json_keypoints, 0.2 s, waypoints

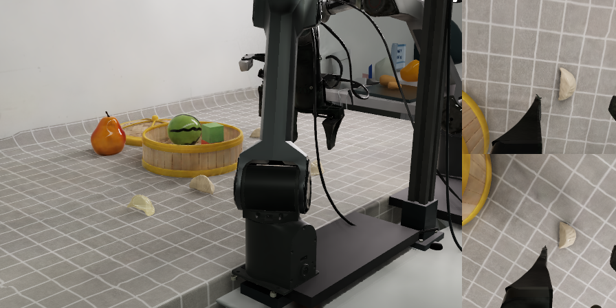R 476 -260 75, 20 12 -97, 54 -84 1, 75. L 223 -105 73, 3 -24 -97, -99 -11 0, 80. Camera -479 900 401, 65 -70 -28, -73 -68 0
{"right": {"points": [451.6, -274.6, 191.5, 450.3, -220.2, 74.6, 501.5, -300.0, 75.3]}, "left": {"points": [219.9, -76.6, 190.0, 173.3, -110.4, 73.4, 272.8, -99.5, 73.5]}}

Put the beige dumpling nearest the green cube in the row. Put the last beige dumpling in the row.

{"right": {"points": [451.6, -274.6, 191.5, 450.2, -220.0, 74.6, 501.6, -300.0, 75.3]}, "left": {"points": [219.4, -76.4, 187.7, 173.8, -109.8, 71.0, 271.5, -99.3, 71.1]}}
